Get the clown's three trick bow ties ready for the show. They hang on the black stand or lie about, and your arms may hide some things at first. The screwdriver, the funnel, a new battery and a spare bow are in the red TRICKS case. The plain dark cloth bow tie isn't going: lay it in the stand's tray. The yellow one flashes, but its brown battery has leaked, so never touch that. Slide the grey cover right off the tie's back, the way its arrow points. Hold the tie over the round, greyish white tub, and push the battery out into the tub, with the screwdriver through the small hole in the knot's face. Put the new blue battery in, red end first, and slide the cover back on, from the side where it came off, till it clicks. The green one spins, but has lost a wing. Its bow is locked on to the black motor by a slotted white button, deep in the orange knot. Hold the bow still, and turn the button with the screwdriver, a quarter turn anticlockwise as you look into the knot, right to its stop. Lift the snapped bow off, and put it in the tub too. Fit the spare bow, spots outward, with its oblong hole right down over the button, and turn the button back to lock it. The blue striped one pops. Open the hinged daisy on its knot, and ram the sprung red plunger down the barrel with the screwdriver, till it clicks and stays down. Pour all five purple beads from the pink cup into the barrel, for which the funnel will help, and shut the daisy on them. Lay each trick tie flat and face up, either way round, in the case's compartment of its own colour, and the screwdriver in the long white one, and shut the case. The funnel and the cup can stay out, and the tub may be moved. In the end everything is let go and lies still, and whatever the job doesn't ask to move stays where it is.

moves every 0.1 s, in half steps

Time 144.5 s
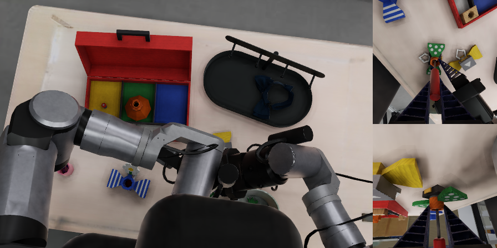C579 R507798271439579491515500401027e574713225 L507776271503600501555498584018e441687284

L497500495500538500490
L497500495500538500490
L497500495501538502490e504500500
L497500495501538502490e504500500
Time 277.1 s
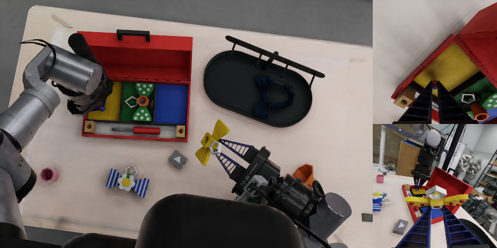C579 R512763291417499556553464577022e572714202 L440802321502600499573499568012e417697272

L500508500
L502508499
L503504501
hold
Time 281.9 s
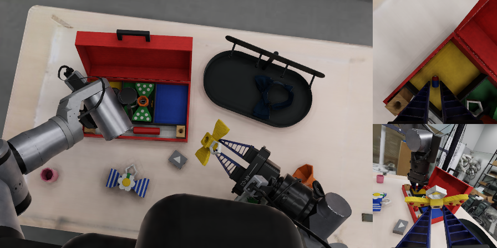C579 R512763291417499556553464577022e572714202 L440804320477594525572499569021e415701266

L500500500
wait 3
L500500500
L500498500
L500498500500500500480
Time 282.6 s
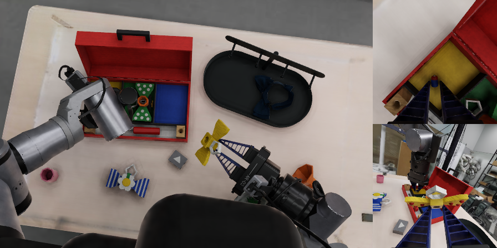C579 R512763291417499556553464577022e572714202 L440804320477594525572499569016e415701266

L498498501500500500480
L497500499500500500490
L498500501500500500490
L500500500500500500490
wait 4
R480498491492502502490 L501470497498494497490
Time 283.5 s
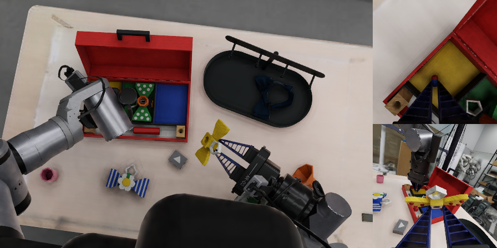C579 R512763291418499557553465577022e572714201 L440803320477594524572499570011e415701266

R461494482484502505490 L504440495497490495490
R454490474485502507490 L505432501500492493490
R448488473484502508490 L514454496497488488490
R437488470477504509490 L513470490495482484490
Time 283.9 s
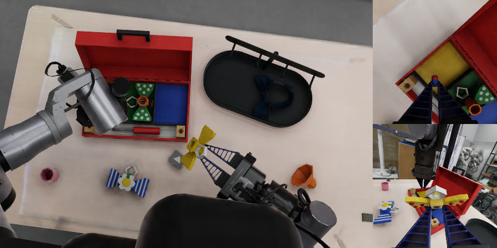C579 R502762287419503559557478579022e571713195 L442792319482596520565497576011e409697266

R431484467476504510490 L514476489494476483490
R432482466476504510490 L513478487493474481490
R432484466477502509490 L515480486494472478490
R432484466477502509490 L514480484494470478490
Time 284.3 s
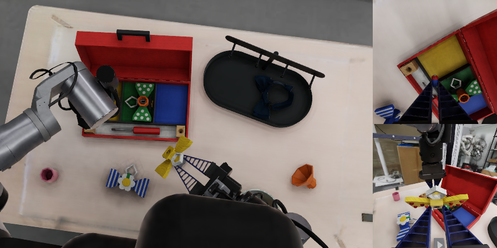C579 R489759281421508560560496580022e569712189 L445788315492599513549493587011e405696264

R459490478487502506490 L509486492496484486490
R485494491 L510486494496484486490
L514482489493474481490e489508478
Re511500507 L515480486492470479490e486510473
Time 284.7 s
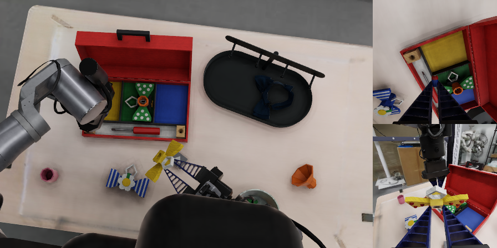C579 R485758279421509561561500579022e569711188 L447785313503600508533492594011e402697261

Re512498509 L518480484493470476490
L518480484493472476490
L513478487494470478490
L515478486494470478490
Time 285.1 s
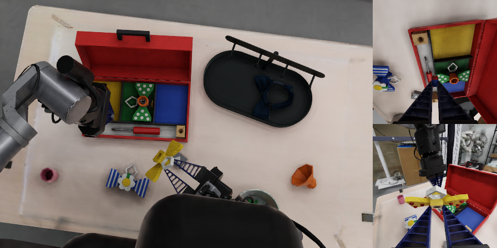C579 R485758279421509561561500579022e570711188 L451781310518598505511493599011e399697255

L517478485493472476490
L515480486493472476490
L513480487492470479490
L515478486492470479490
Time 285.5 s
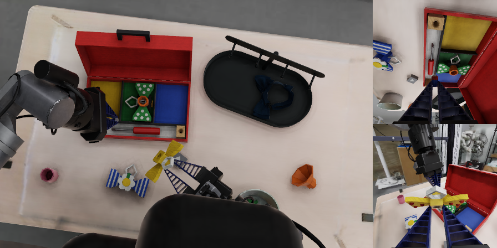C579 R485758279421509561561500579022e571711188 L455777306533594504489500599011e395698248

L516478488494472478490
L515478486493472476490
L514478484493470476490
Re509500506 L515480486494470478490
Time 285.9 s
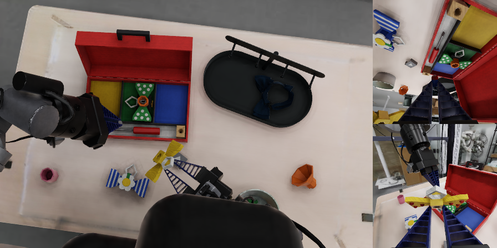C579 R485758279421509561561500579022e571711189 L458772303547588508469508595011e393699240

Re509500506 L518480484491470477490e504516449
L518478484491470477490e505516447
L517478485493470476490
L517478485494472478490
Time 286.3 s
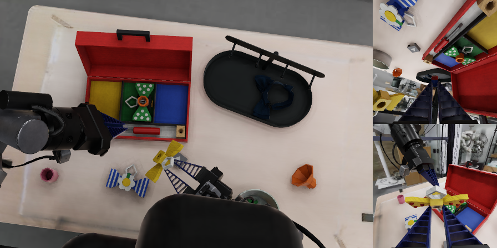C579 R485758279421509561561500579022e572711189 L461768300558580514452520585011e394702229

L517478485493470476490
L518476487493470476490
L515480486491470477490
L515478486494472478490
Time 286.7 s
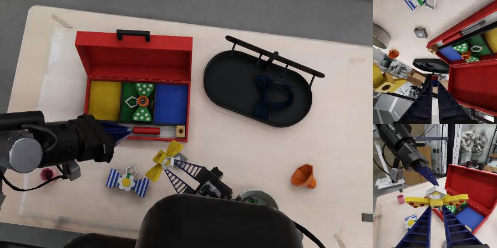C579 R485758279421509561561500579022e572711189 L465764297567571523439534572012e396703218

L514478484494472478490
L515478486493470476490
L515478486491470477490
L515478486491470477490
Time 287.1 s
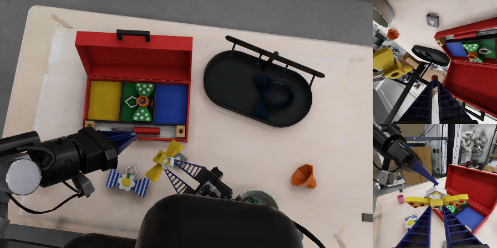C579 R485758279421509561561500579022e572711189 L468760294572561534432548556012e401704206

L515478486493470476490
L514478484493470476490
L514478484492470479490
L515478486492470479490
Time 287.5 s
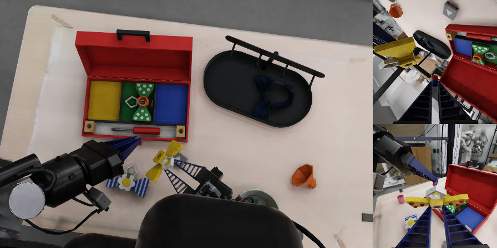C579 R485758279421509561561500579022e572711189 L471755292572552546431562538012e408703194

L515478486493470476490
L510488489496482486490
L508490490495486489490
L509486492494482487490
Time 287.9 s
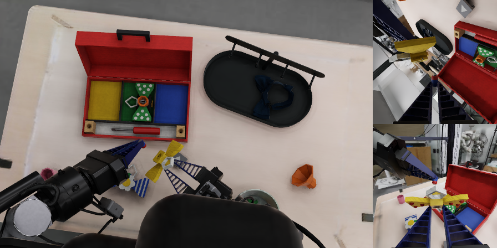C579 R485758279421509561561500579022e572711189 L473752290570546555434571525012e414701187

L510486489495482484490
L506492494498490492490e494488487
L504496495497492495490e484488493
L506494494499492494490
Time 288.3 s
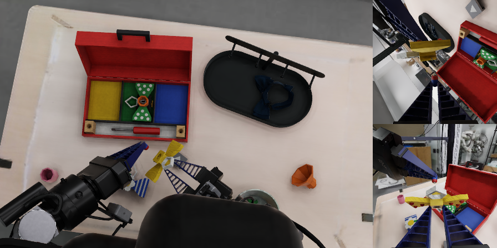C579 R485758279421509561561500579022e572711189 L474750288568543560437575518011e416699183

L507492493496490490490
L506492494496488490490
L507490496498488492490e495488489
L507494496499492494490e485488495
